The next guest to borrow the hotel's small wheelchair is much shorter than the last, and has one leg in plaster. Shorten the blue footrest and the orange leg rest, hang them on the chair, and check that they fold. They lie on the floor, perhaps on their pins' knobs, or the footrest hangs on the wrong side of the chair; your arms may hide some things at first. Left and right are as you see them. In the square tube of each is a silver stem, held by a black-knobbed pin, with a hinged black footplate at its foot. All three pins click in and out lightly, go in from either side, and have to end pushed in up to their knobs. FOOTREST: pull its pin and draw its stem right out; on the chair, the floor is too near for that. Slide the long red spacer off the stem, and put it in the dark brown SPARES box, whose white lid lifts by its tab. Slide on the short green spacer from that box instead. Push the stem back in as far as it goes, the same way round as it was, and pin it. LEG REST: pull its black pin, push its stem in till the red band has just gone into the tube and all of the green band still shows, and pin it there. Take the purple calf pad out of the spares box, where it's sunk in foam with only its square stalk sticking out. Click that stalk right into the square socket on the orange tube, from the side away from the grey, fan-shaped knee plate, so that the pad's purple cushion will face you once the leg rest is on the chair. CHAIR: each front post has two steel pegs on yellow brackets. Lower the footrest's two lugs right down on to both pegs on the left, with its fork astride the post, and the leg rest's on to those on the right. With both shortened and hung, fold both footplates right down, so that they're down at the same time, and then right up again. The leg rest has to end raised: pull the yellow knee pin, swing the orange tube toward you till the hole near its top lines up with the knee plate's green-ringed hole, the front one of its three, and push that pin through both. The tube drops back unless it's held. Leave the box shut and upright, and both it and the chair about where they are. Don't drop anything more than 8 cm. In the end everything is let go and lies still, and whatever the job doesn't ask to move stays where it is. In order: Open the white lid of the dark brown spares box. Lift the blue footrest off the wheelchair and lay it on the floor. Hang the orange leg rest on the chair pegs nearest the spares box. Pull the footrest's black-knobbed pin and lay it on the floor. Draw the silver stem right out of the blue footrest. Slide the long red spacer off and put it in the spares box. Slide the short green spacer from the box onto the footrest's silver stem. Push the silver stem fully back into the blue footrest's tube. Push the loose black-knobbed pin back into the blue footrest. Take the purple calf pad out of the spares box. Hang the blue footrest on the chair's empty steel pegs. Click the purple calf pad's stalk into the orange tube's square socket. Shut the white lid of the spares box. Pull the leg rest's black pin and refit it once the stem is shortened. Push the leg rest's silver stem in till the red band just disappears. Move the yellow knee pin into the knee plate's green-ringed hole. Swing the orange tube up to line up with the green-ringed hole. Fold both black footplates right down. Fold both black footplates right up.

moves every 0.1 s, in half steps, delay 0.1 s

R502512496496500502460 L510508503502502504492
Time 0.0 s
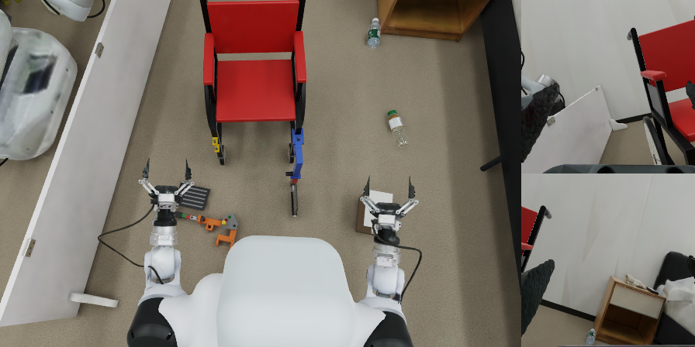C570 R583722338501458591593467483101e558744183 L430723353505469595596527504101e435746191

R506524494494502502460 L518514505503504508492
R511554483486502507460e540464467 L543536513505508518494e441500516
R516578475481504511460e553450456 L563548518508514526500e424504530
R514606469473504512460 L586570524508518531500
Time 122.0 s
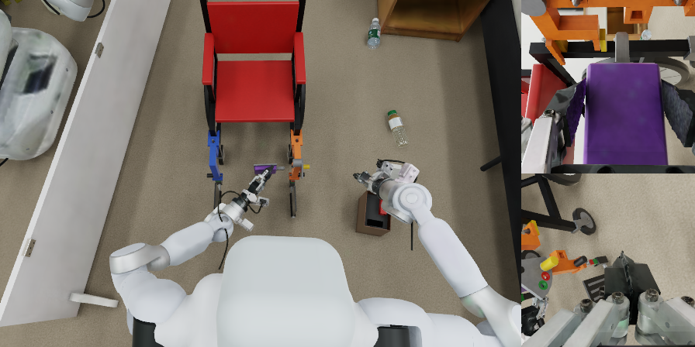C570 R574779357473580554578551463000e631712234 L508804374565497576501600503060e403749274

R587500544490506469500e500498556 L516514505498494502490
R601502545489506465500 L515516507
R600500551489506465500 L513518509
R602504549487508465500 L511518511
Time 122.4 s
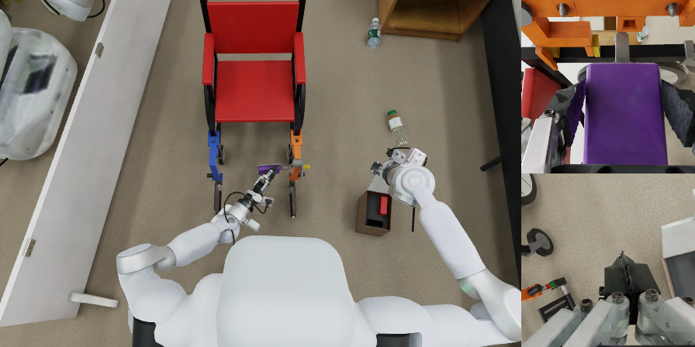C570 R594781364496588547586527457000e630713245 L511807375563499578500600502060e407751274

R588502548490506469500e491500565 L508512505
R579502540492506473500e496486558 L504504502
R558500526494504478500
R535500520497502486500
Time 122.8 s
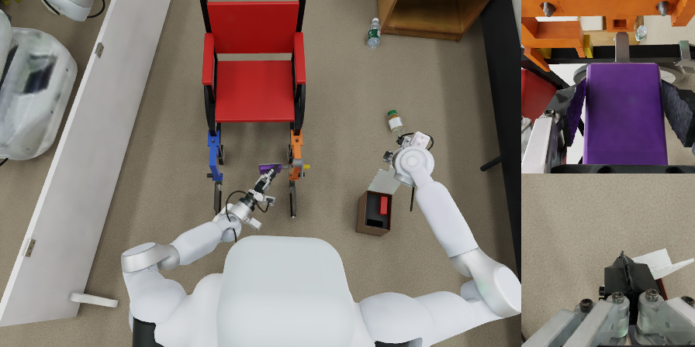C570 R611782371518590540588504452000e628714256 L512809376563499578500600502060e410752275

R513500511
R502498506e505484510
R498496502e506482506
R502496502
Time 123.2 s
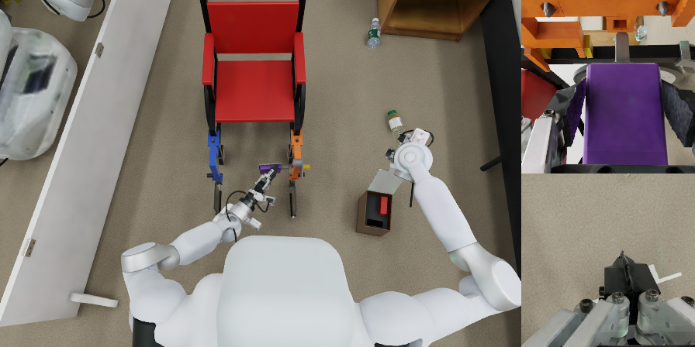C570 R614783373522590539587500451000e628713259 L512808376563499578500600502060e410752275

R498496502
R498496502
R498496502
R498496502
R498496504
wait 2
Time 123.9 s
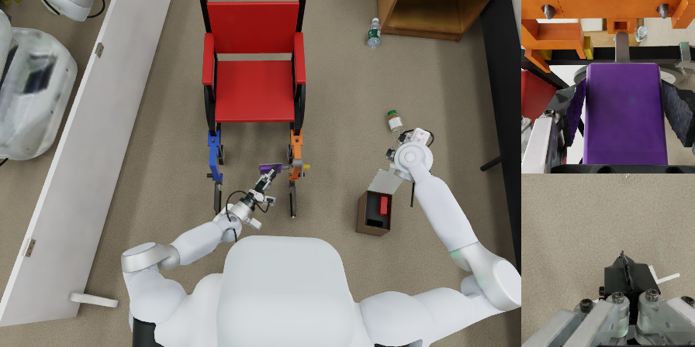C570 R614782373522589539587500451000e628712259 L513808376563499578500600502060e410752275

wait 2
R500506502 L504502502
R502512504 L510502505
R505526512 L514502505500502500490
R507538516e501488518 L514502503500504500490
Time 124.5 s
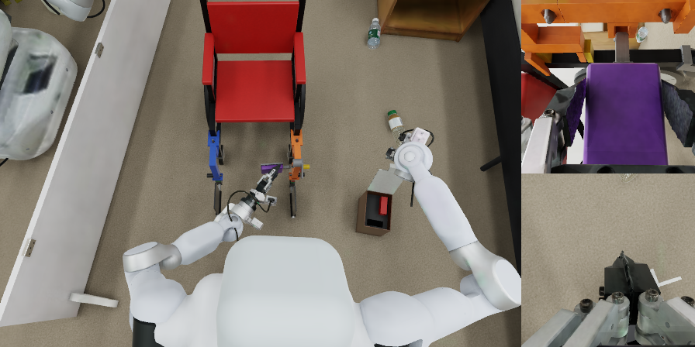C570 R615783374522589539587500451000e628713260 L514808376563498578500600502060e411752276

R509548515e500486522 L512504503
R519548517 L512504503500504500490
R509524487 L520502501
R493502456 L526500500
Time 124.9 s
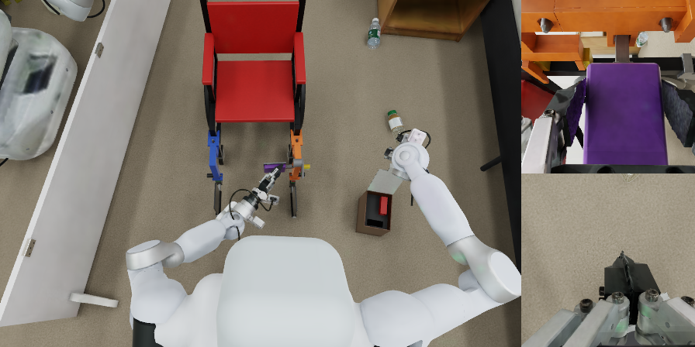C570 R616791377522589539587500451000e628711262 L517808377565498576500600502060e413753277

R490486441e527456460 L530500500
R485484437e527452460 L528502500
R485492437 L526502500
R486498439 L526500500
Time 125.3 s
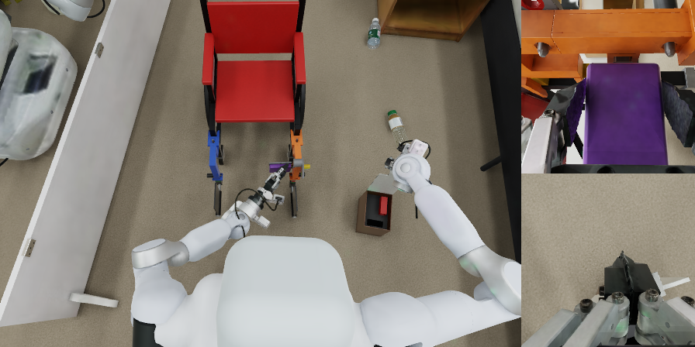C570 R615789366522589540587500451000e632705255 L522808377565498576501600502060e416754278

R485504437 L516500499
R485508437 L516500497
R484512439 L514500497
R484518439 L514500497
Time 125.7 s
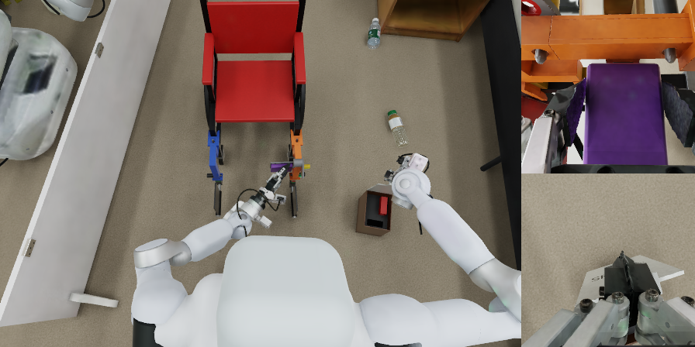C570 R613789355522589540587500451000e635699248 L523809377564498576500600503060e417754278

R486522441 L506500498
R488524443 L498500496
R488528445
R486532447
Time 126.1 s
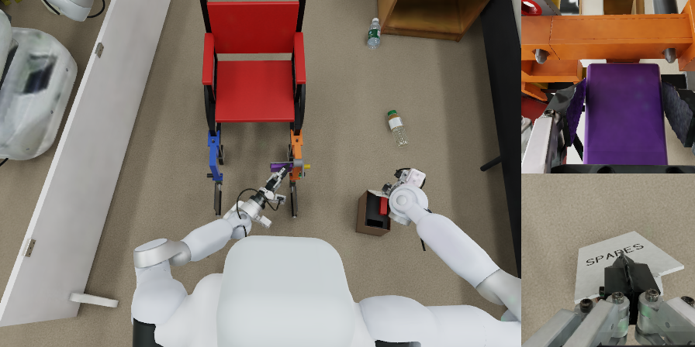C570 R611793345522589540587500451000e636694242 L523808377565498576500600503060e417754278

R488536449
R488536451
R491540453
R491542455
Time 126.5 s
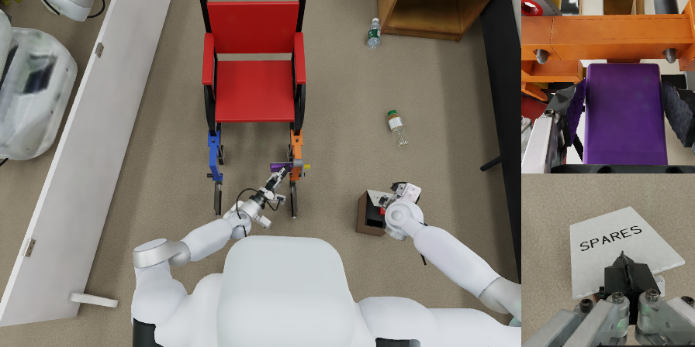C570 R609798337522589540587500451000e637691240 L523808377565498576500600502060e417754278

R491548457
R491550457
R491564457
R491576459
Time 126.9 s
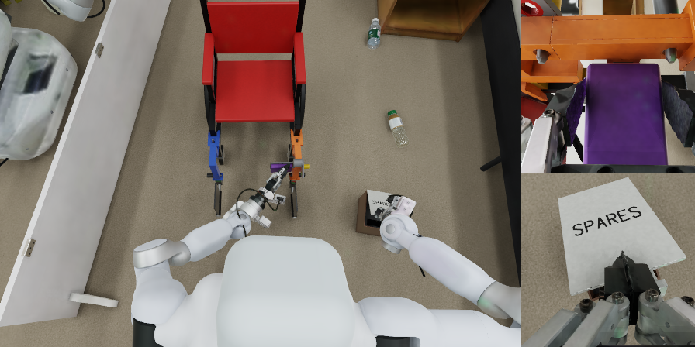C570 R607808329522589540587500451000e636692239 L523808377565498576500600502060e417754278

R493576462
R496570470
R499550482
R501534490
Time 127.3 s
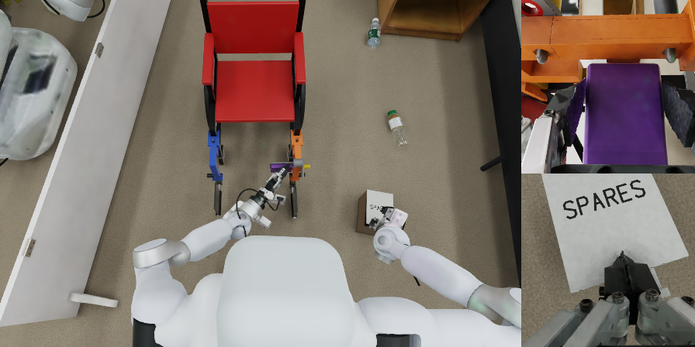C570 R606821323522589539587500451000e635698239 L523808377565498576500600502060e417754278

R502520498
R500514498e495516492
R500514498e495514492
R500514498
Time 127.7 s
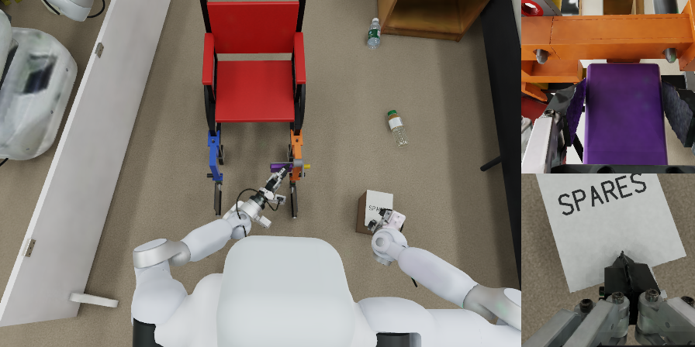C570 R606825323522589539587500451000e634701239 L523808377565498576500600502060e417754278

R500508498
R500504496
R500482496
R500462498
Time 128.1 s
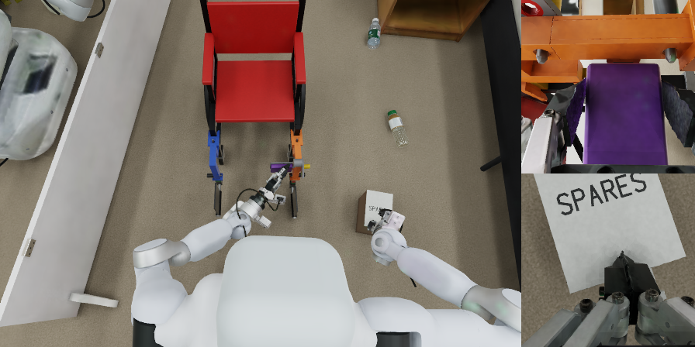C570 R606826323522589539587500451000e634702239 L523808377565498576500600502060e417754278

R500448502
R496446506
R496466504
R498486504
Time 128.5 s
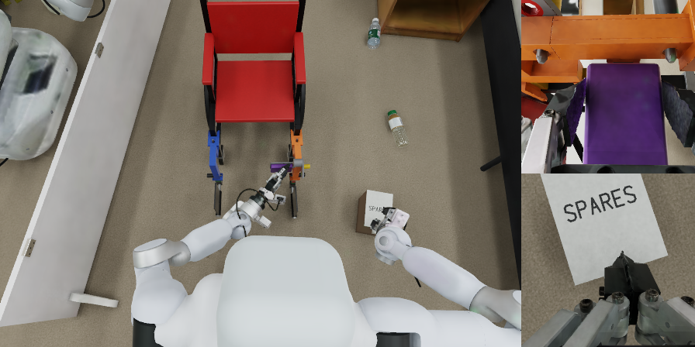C570 R606817323522590539587500451000e636696238 L523808377565498576500600502060e417754278

hold
hold
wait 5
R492500505502496500532 L500500500500500500521
R488498507504490498532 L500500500500500500521
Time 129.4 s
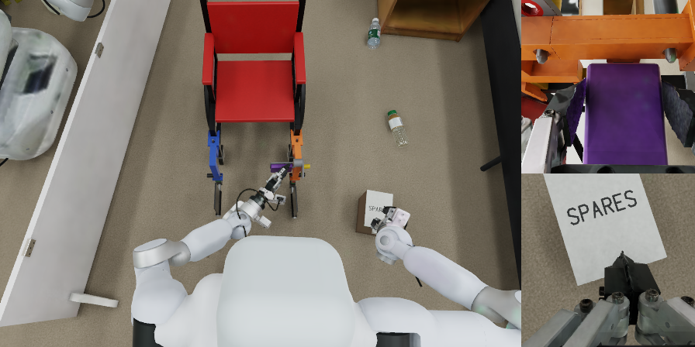C570 R606816323522589539588500452003e636696238 L523808377565498576500600502060e417754278

R473500516507476491526 L500500500500500500519
R459502521511466487508 L496502502500500500507
R444504524515458485500 L481504483
R440504528515452483500 L466504466
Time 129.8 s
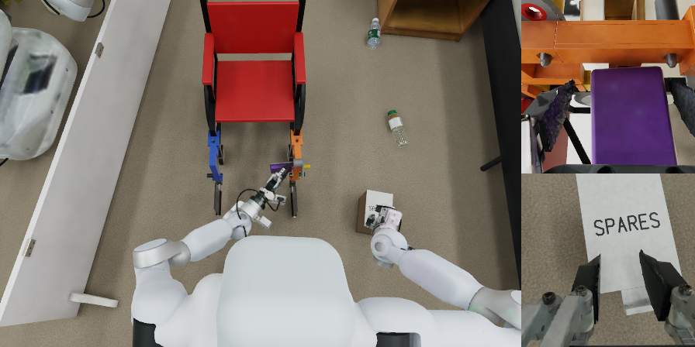C570 R601815329520584551595496469031e635698238 L523808376566497575501600503079e416754278

R438504529515450481500 L459510455498500504500
R442502530517450481500 L467510454498502506500
R442504532517450481500 L489530463496506522461
R444504532517450481500 L506554470493512537461
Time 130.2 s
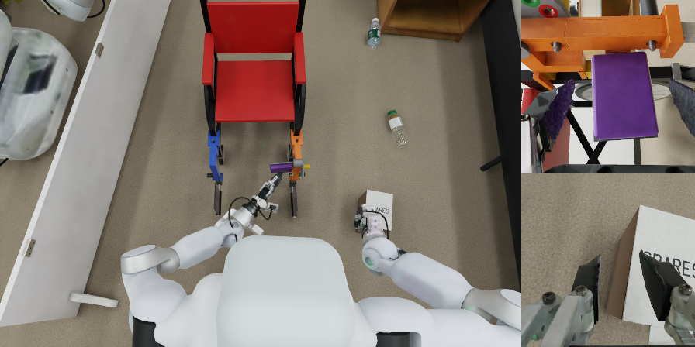C570 R589814336509574566599484504031e634702239 L516811368566502575496600501075e409752274

R444502534519452483500 L518556477493516543470
R448502536519452481500 L519558481493516547488
R446504536517452481500 L519562481491516547500
R446502536517450481500e490524507 L519562481491518545500
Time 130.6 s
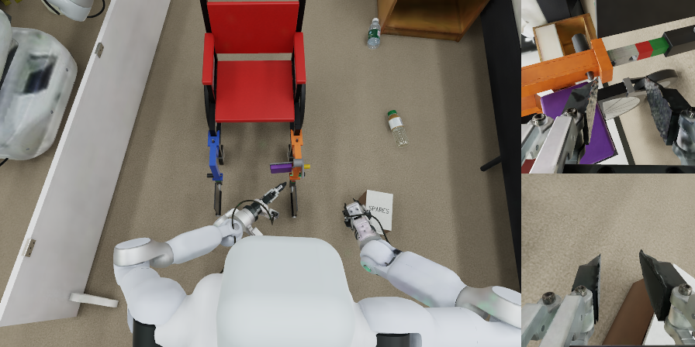C570 R576813344492564576588468536031e633706241 L519824362569528567465594497041e405747280

R449500538519450481500e490524507 L513560489491520537487e511488535
R453502537519452481500 L512562495488522531487e518492533
R451502538519452481500 L502560504490520525491
R449500540521452480500 L497552512491518521500
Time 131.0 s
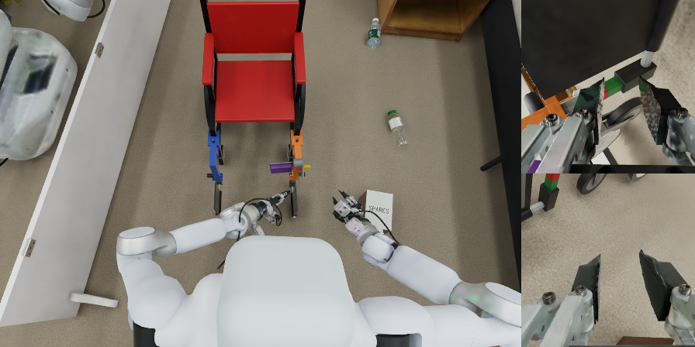C570 R565813351472556578564450559031e631710244 L523837359569550553442582498030e407745287

R449500540519452481500 L493542509493510515500
R449500540519452479500 L495526508497506510500
R449498544521452478500 L496516502498504506500
R447500542519450481500 L496506506
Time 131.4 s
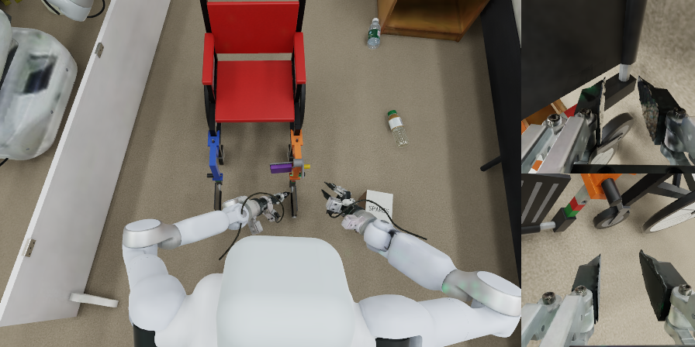C570 R553812358452551572532434568031e629714250 L523844360568558545435576499029e410744291

R455500537517456483500 L494502504
R463498537517462485500e478524536 L496502502
R474502524509474489500e484520523 L496502502
R485500519506486494500 L496502502
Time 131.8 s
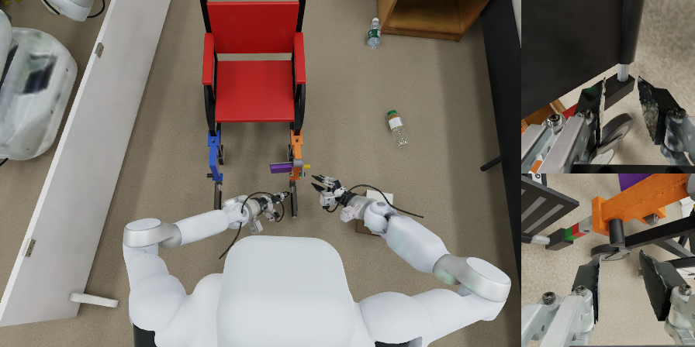C570 R543812365437549560503424565031e626717258 L523844360568558545435576500029e411744292

R495500510504492496500 L496502502
R496502504 L496502502
L496500502
R498502496 L496500502
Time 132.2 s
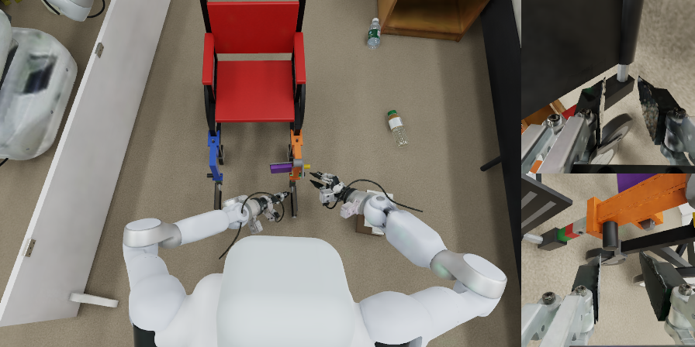C570 R543811367436550558498423564031e625719260 L523844360568558544435576500029e411744292

R496502496
R496502496
R498502498
R498502498
R498502498
hold
R498502498
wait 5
R496506502 L506506506498500498500
R490510507498500500500 L513512511
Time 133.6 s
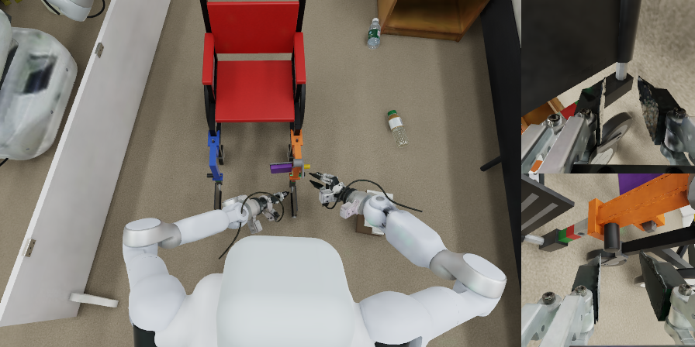C570 R542811367436550558498423564031e624719260 L523844360568559545435576500029e411743292

R479520516494500500500 L526526526498506496500
R472528524492498501500 L535538538498508494500
R470528528 L527538540
R476524528 L524532526
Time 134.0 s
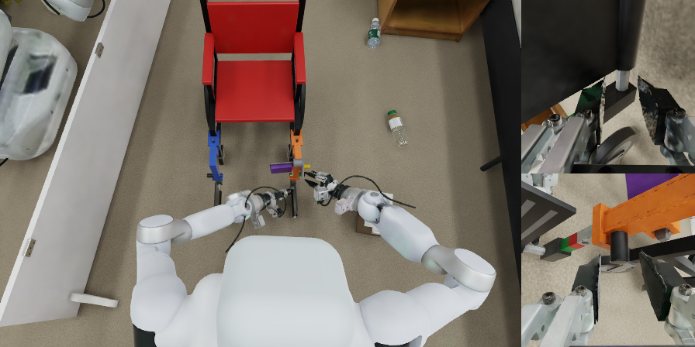C570 R537816370435552555497425567031e621723264 L529849365571557541437578501029e420746294

R489514515498500500469 L513518511498500500471
R498506504498500500469 L506506504498500498471
R504500502500502500479 L500502502500500498481
R502500502500502500485 L498502502500500500489
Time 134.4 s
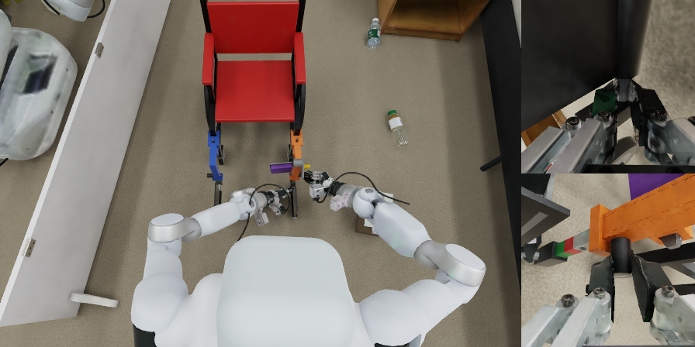C570 R535818372435552555497426567016e618725267 L532852367572557540437578501012e426747296

R502500500500502500485 L496502500500500500489
R502500500500500500485 L498502500500500500489
hold
hold
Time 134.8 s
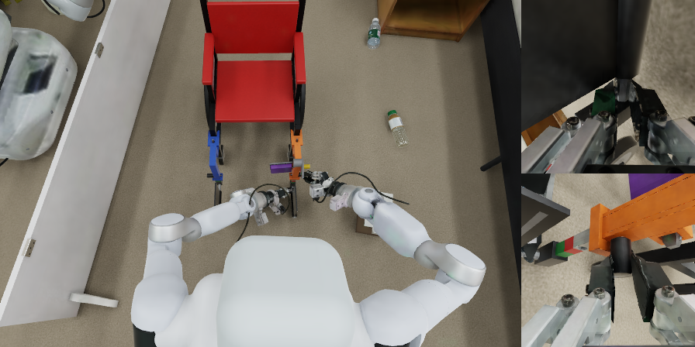C570 R535818372435552555497426567016e618725267 L531852367572557540438578501012e426747296

hold
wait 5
R514500501
R526500502
R536500503
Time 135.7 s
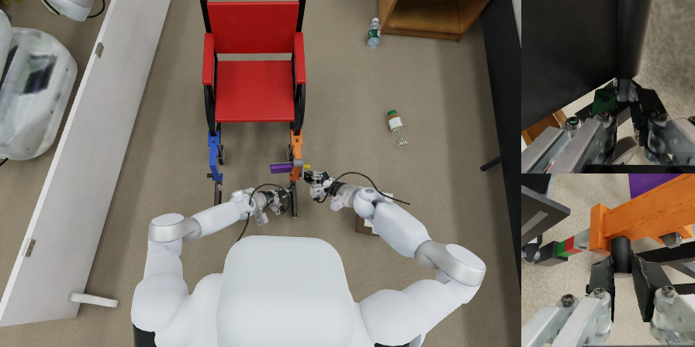C570 R535818372434552554497426567016e618725267 L532852367572557540438578501012e427747296

R544502505
R553504506 L496502500
R561504506 L496502500
R557504508500506496490 L494502502
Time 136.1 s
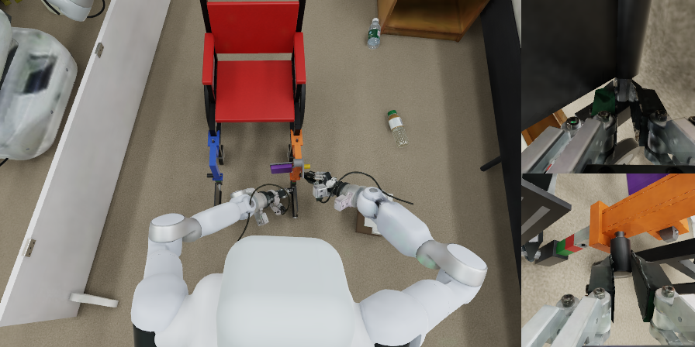C570 R537818371432551553497426567016e619724267 L532852367572556540438579501012e427747296

R551506510500506494490 L492504505
R506502502
R492498501 L504498500
R494498500 L504498500
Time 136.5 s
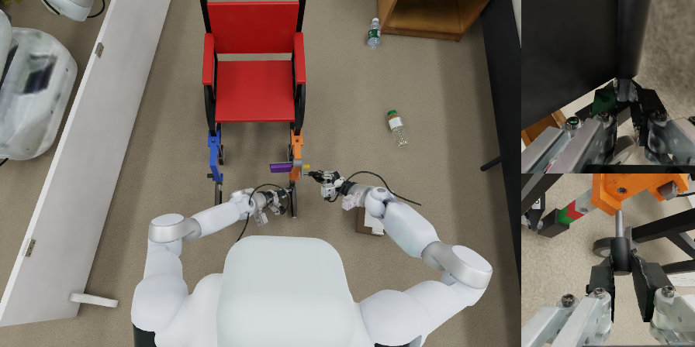C570 R545819373435553555497426568015e620723266 L531853367572557540437578501012e426747295

R496498500
R496498500
R496498500
R496498500
R496498500
R496498500
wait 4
L500486500500500500507
L500474500
L504464502
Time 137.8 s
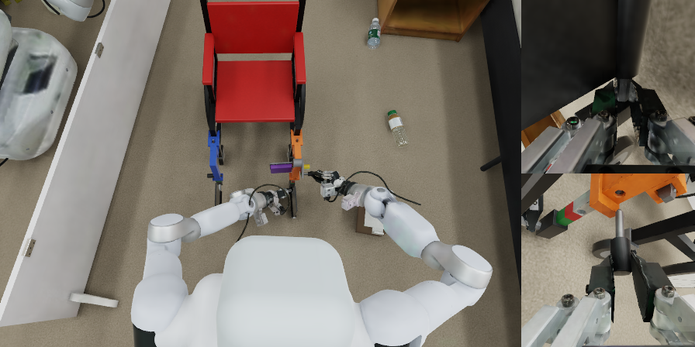C570 R544818373435553555497426568016e620723266 L530852366571558540437577500012e425747295

L508462503
L506462502
L502466502
L504464502
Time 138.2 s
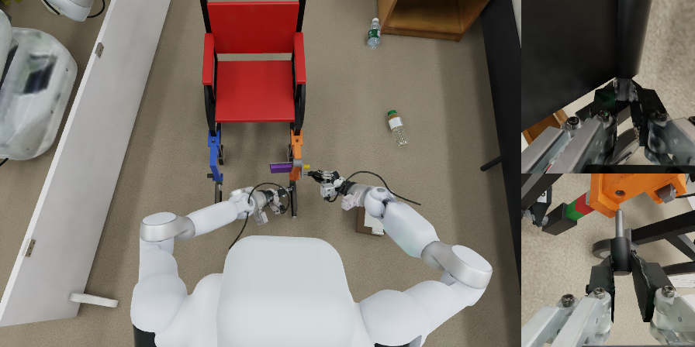C570 R544818373435552555497426568016e620723266 L530846366571558540437577500012e421745296

L506462504
L504464502
L504464504
L504476504
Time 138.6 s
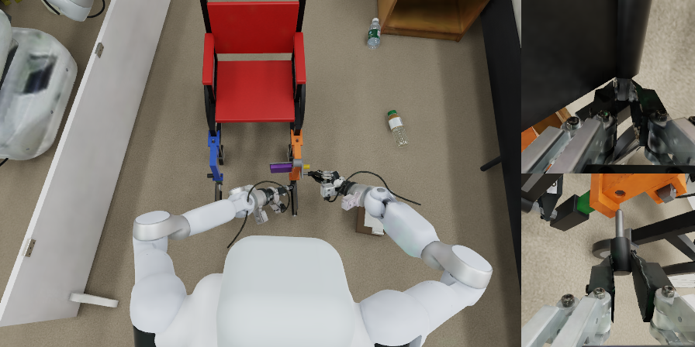C570 R544818373435552555497426568016e620723266 L531841366571558540437577500012e417743296

L504486504
L500494502
L500496502
L500496502
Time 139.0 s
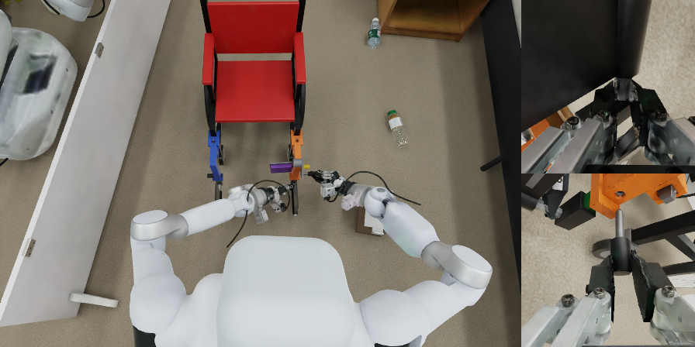C570 R544818373435552555497426568016e620723266 L531839366571557540437578501012e416742297

L500496502
L500496502
L500498504
L500498504
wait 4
R494500498500502500490
R490498497500504502490
R486498495500504502490
R487500493498506502490
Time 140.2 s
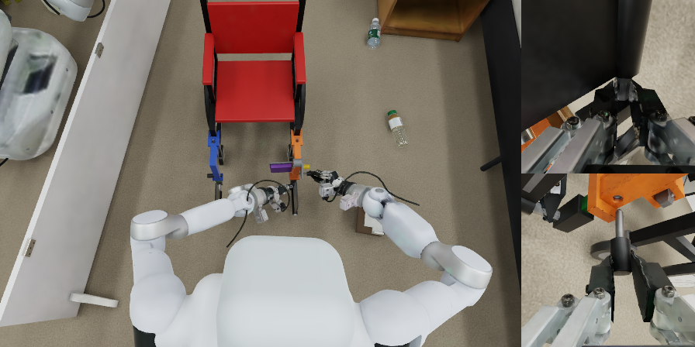C570 R543818373436552556498426567016e620723266 L531839366571557540437578501012e416742297

R488500495
R486500495
R486500497
R482500497
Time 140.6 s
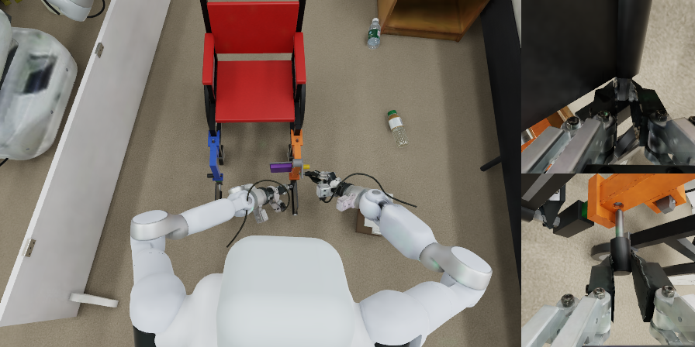C570 R542818373437552557500426568016e620723265 L531839366571557540437578501012e416742297

R466500496
R451498493
R445494490
R439490484500494506490
